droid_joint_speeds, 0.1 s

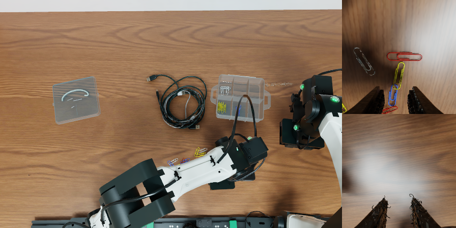R joints -5 84 61 -68 -1 1, 236 -274 111, -2 0 -100, -14 -99 0, 17. L joints -65 115 79 -55 1 23, 156 -75 33, -1 2 -100, -100 -5 1, 18. Camera 41 30 897, 34 3 -94, 1 -100 -3

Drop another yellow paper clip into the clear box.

[0.00, 0.00, 0.00, 0.00, 0.00, 0.00, 0.79, 0.01, 0.01, -0.01, 0.03, 0.00, 0.01, 0.79]
